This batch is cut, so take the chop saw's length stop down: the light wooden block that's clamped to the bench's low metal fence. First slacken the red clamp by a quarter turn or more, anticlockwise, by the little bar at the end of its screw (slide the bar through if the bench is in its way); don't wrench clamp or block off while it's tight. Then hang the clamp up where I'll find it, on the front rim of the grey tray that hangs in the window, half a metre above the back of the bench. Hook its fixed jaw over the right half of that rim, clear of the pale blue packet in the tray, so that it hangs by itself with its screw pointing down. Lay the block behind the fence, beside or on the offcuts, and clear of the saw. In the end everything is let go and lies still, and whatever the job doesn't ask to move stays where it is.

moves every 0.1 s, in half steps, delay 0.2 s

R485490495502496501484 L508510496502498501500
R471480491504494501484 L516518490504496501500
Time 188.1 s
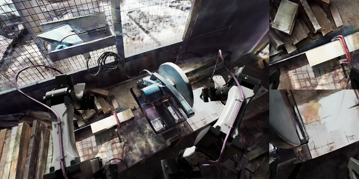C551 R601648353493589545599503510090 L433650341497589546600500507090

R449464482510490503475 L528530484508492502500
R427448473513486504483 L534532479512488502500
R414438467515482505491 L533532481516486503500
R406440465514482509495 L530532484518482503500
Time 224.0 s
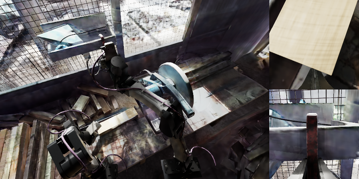C551 R461603400458477588590498543012 L439718326540583538577492436000

R496504507509500505490 L535492502512508489500
R496506507510498503490 L532492504512508489500
R496508507510498503490 L534492504510508488500
R495510509510498503490 L537494501512510489500
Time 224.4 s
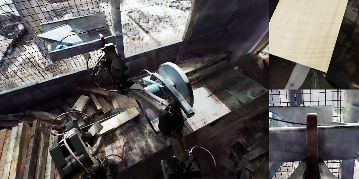C551 R461603401458474587590499543012 L441718325541582540575494435000

R495510509508500502490 L535494502510508488500
R494508506506500502490 L529492503508506488500
R494508506 L524492505508504488500
R496508507 L522492505508504488500
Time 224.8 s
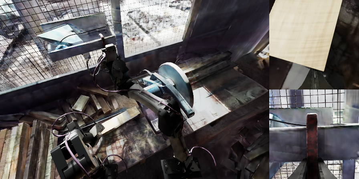C551 R461604401458471586590499543012 L444718325542581540574495433000

R496508507 L522492505506504487500
R496508505 L520494504505504489500
R497508503 L518494503505504489500
R497508503 L514496502505504491500
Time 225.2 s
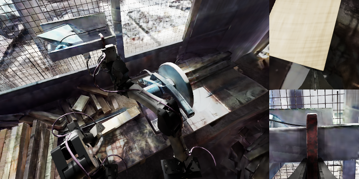C551 R460604402459469586590499543012 L445718325543580541573495432000

R497506503 L510498503502502494500
R497506503 L504500501
R497506501
R497506501
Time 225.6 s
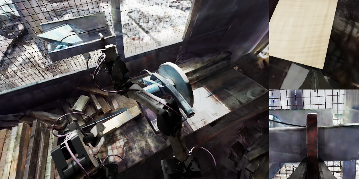C551 R460604402459468585590499543012 L447717325548577542572493431000

R497506501
R497506501 L496502499
R497506501 L496502499
R497506501 L496502499
R497506501 L496502499
R497506501
R497506501 L496502499
R497504501499500497529 L494492498
R497502501499500497529 L492480498
R497504501499500497523 L494452500501504503538
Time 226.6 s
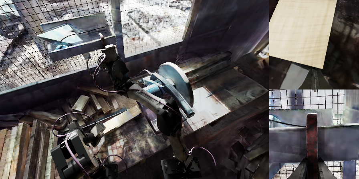C551 R460604402459468585590499543014 L447717325548577542572493431000

R497508503 L494426506505508504538
R500514500495502494500 L510416522510514503540
R502516494494502494500 L528420532509520499522
R502518494494502494500 L531448520503516497514
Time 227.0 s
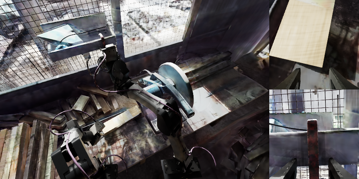C551 R460602401459465584590499544039 L446709327548577543570496429044

R509522486494502494500 L539468531504512495523
R517518474494502494500 L547482544504508495521
R520510469495502496500 L547486552505508497512
R526500456495502496500 L544484568509506499512
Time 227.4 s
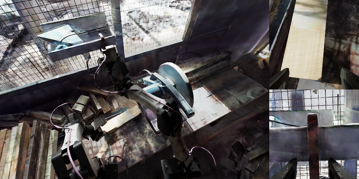C551 R460605401458467585590499544039 L452703331553575538562496421072

R529500448494502498500 L541484578513504500512
R527506452493504496500 L534484573513502500507
R534510446489504495500 L536492572513500500500
R537520447485506493500 L534496567512496502500
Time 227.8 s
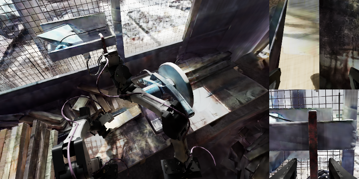C551 R464606394456468584589498545039 L464703338559574532553495415088

R535524454483506493500 L525498560512496502500
R533522460483506493500 L517500553511494504500
R529530467482506490500 L506500548511492505500
R523540472480504490500 L502502542511492505500
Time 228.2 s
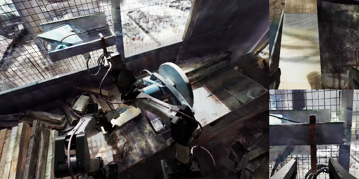C551 R468605387456470585589498545039 L470704342562572531550495413088

R518542474482504490500 L501502538511494505500
R515540479482504490500 L498502533509492505500
R513538485484504491500 L496502528506494506500
R512534487484504491500 L493504523506494506500
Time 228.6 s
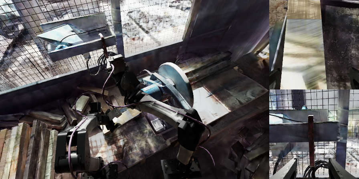C551 R471606382456473586589498545039 L473705346562572533551497414088

R515534486484504491500 L492506520506494506500
R514534483484504491500 L490506520506494506500
R514534483483504493500 L490508518506494506500
R512534489485504493500 L490508514505494506500
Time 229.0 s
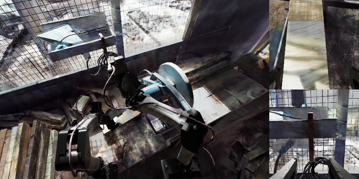C551 R473607380456475586589498545039 L473706347561571534551498414088

R508534494487504494500 L490506512505494506500
R507534498488504492500 L490504512505494506500
R505532497488504492500 L490504512503494505500
R505530497488504492500 L490504512503494505500
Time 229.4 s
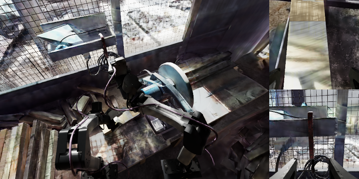C551 R473607378456476587589498545039 L473706348561571535551498414088

R507530498488504492500 L493504508503496505500
R505526497489504495500 L494502506
R504516499493502496500 L497502503
R502510501
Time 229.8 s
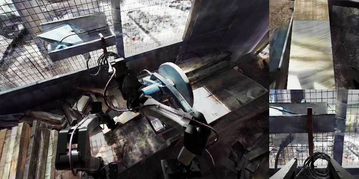C551 R474609378456480588590498544039 L472707349559572537553500415088

R500504500
hold
hold
hold
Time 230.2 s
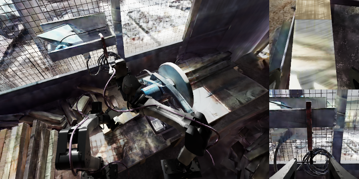C551 R474611378457483589590498543039 L472707349558572537553501415088

hold
hold
hold
R501496498
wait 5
L500508500
L500516500
L497528501
L497532503
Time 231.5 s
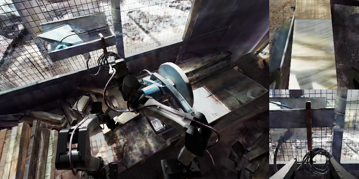C551 R474611378457483589590498543039 L472708349558572537553500415088

L498534508504500499490
L499532510506500500490
L498526512509500499492
L500526506
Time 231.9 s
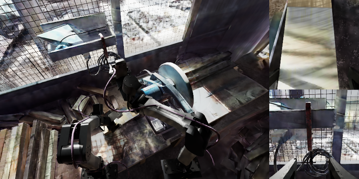C551 R474611378457482589590498543039 L472714349558573535553499415080

L500514506504500499460
L501504504504500499460
L502500501501500498460
L500500500501500498460
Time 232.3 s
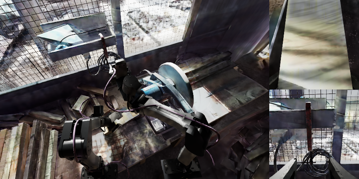C551 R474611378457482589590498543039 L472718349558573537553501415070

L500500500501500498460
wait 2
L503490499
L501478496
L500450492
L502422488501504498490
L499386496503510499490
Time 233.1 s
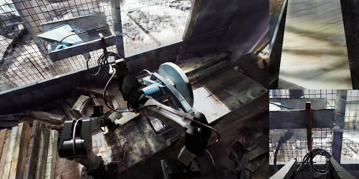C551 R474611378457482589590498543039 L472717348558573536553499415070

L495358517509518497490
L482346551516522495490
L471350566517526493490
L472388571513524493490
